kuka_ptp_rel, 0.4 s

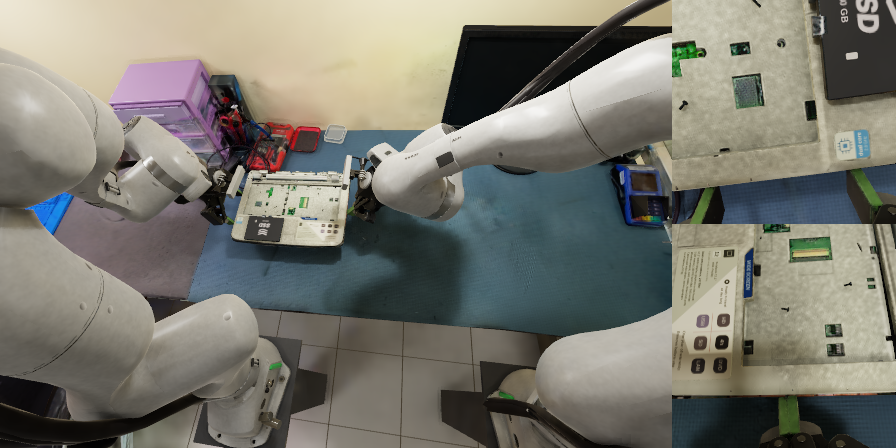R joints -23 42 59 -136 15 175 -86, 408 106 66, -6 62 -79, 99 10 0, 0. L joints 32 9 -10 -146 -25 147 136, 405 441 58, 2 -26 -97, -100 0 -2, 88. Camera 0 10 802, 44 16 -88, 12 -99 -12

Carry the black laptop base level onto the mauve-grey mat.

R: PTP_REL {A1 12.66, A2 1.47, A3 -4.32, A4 6.38, A5 1.38, A6 2.37, A7 4.45}
R: GRIP(0.2)
L: PTP_REL {A1 4.41, A2 2.20, A3 4.57, A4 3.78, A5 3.25, A6 -3.05, A7 5.29}
